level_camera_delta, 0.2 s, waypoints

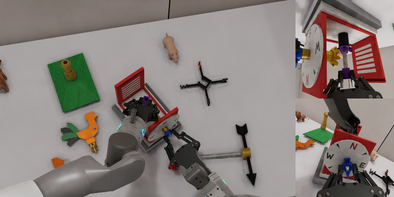R 60 972 308, -60 2 80, 73 -40 56, 21. L -6 932 386, 18 67 72, -97 0 24, 16. Camera 1065, 0 92 39, 100 0 0

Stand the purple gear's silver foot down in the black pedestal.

R500500500500500500483 L500501500500500500513
